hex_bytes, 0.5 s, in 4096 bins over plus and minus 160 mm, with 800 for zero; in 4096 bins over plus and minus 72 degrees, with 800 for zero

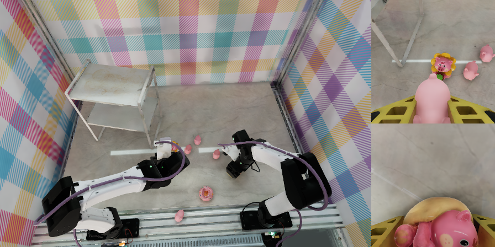R 234 964 402, -9 99 9, 75 0 67, 60. L -81 819 403, -3 62 79, 100 -2 5, 21. Camera 977, 0 83 56, 100 0 0

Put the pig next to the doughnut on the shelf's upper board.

81980F7E37FB8037FF85AD7B3F15A47F382980FE3A
